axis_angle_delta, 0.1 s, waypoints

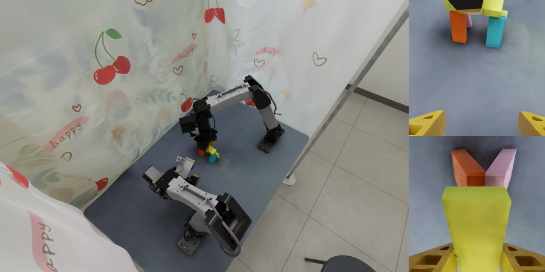R 200 5 87, -21 1 -98, -2 -100 0, 29. L 162 186 124, 14 -78 -62, -98 -18 1, 54. Camera -150 456 919, 39 -47 -79, -77 -64 0

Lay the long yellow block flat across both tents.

right position: -0.3 -0.5 -0.8; rotation: -0.08 0.94 -0.32 0.5; gripper: 2.2
left position: 0.0 0.0 0.1; rotation: 0.92 -0.26 -0.30 0.5
